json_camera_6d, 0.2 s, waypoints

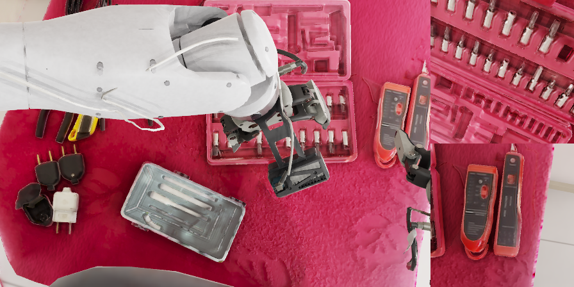R 301 -9 811, 9 -67 74, 99 11 -2, 121. L 89 -21 868, 34 27 90, -90 38 22, 121. Camera 956, 0 -20 -98
{"right": {"position": [0.301, -0.009, 0.811], "rotation": [0.066, -0.735, -0.675, 0.994, 0.109, -0.022], "gripper": 0.121}, "left": {"position": [0.089, -0.021, 0.868], "rotation": [0.283, 0.883, -0.374, -0.897, 0.382, 0.223], "gripper": 0.121}}

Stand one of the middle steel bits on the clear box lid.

{"right": {"position": [0.301, -0.009, 0.811], "rotation": [0.066, -0.735, -0.675, 0.994, 0.109, -0.022], "gripper": 0.121}, "left": {"position": [0.092, -0.020, 0.878], "rotation": [0.146, 0.933, -0.329, -0.954, 0.221, 0.204], "gripper": 0.121}}
